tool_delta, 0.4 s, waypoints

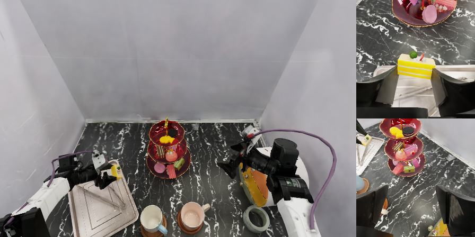R 181 562 367, -72 24 66, 68 0 74, 93. L -295 746 389, 78 40 49, 51 7 -86, 57. Camera 857, 0 71 70, 100 0 0

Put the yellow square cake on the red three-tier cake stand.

R500500500500500500501 L513498530500519498459
